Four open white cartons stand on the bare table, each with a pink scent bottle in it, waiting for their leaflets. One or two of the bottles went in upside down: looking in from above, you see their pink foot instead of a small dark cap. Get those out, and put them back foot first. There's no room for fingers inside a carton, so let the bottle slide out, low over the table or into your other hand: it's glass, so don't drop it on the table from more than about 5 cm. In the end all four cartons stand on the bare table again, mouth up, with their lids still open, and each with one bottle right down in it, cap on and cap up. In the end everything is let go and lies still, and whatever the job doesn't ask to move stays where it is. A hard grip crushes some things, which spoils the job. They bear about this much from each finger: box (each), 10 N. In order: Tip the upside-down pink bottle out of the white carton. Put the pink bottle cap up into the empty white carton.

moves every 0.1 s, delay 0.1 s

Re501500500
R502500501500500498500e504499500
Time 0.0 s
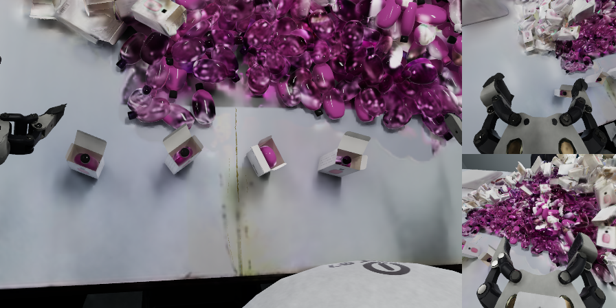C573 R637665311475523594596497527120e628651177 L467665302526559577596495472120e476651182

R504500502499499495500e510498501
R505501503499498493500e515497501
R507501505499497491500e520496502
R509501506499497489500e524495503
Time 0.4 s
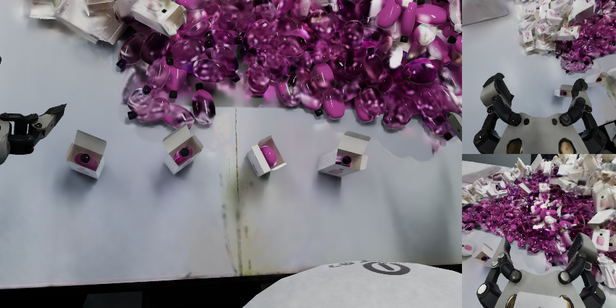C573 R638665312475525593595489529120e632651178 L467665302526559577596495472120e476651182

R510500508499497486500e528493504
R510499509499496484500e531490505
R511497511499495483500e535488507
R512494513500494481500e538485510
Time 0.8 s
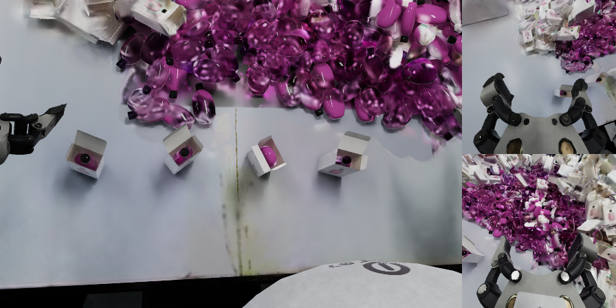C573 R643664316476531592589470533120e644647181 L467665302526559577596495472120e476651182

R511492515501494479500e539482512
R510490517501493477500e540479514
R508487519502491476500e541476518
R506483521503490475500e541472521
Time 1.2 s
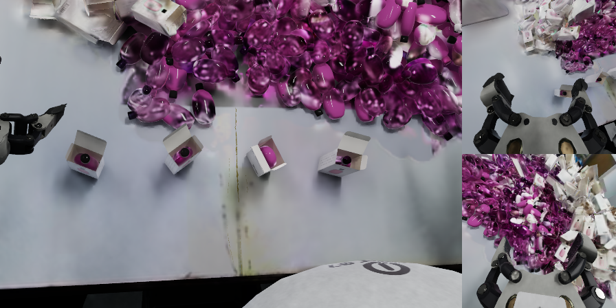C573 R647660323478535591572443539120e660640187 L467665302526559577596495472120e476651182

R502481523504490474500e540468524
R497478525505488473500e538464528
R491477525505486472500e535461531
R485475526507485471500e531458534
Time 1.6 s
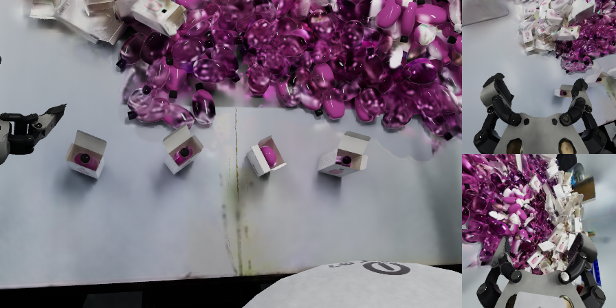C573 R647651332477536591538418542120e675626198 L467665302526559577596495472120e476651182

R478475527508483471500e527455538
R470476525508481471500e522453541
R463477524508480471500e516452543
R455480521509478471500e510450545
